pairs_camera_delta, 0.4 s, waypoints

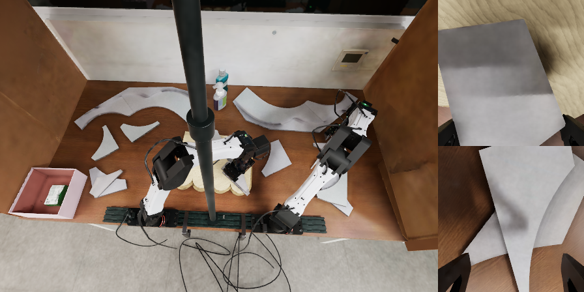R 531 -12 986, 1 48 88, 61 69 -39, 65. L 80 113 899, -1 48 88, 72 -61 34, 73. Camera 916, -1 -48 -87

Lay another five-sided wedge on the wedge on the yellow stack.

R: position x=+1 y=+15 z=+25 rotation rx=-0.5 ry=+0.2 rz=+0.5 grip=+1 | L: position x=+4 y=+13 z=+14 rotation rx=+0.5 ry=+0.3 rz=-0.8 grip=-41
